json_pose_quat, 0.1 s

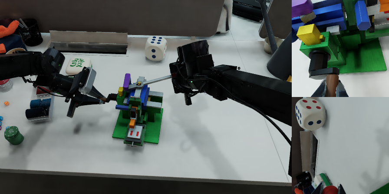R 508 -86 139, 73 30 -61, -57 -23 -79, 19. L 430 137 92, 6 -86 -51, -96 9 -26, 14. Camera -32 -36 616, 68 5 -73, 7 -100 0
{"right": {"position": [0.508, -0.086, 0.139], "rotation": [0.366, -0.746, 0.500, -0.243], "gripper": 0.019}, "left": {"position": [0.430, 0.137, 0.092], "rotation": [0.277, 0.539, -0.683, 0.407], "gripper": 0.014}}

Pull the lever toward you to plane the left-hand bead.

{"right": {"rotation": [0.365, -0.752, 0.493, -0.243], "gripper": 0.036}, "left": {"position": [0.431, 0.137, 0.093], "rotation": [0.276, 0.538, -0.684, 0.408], "gripper": 0.031}}
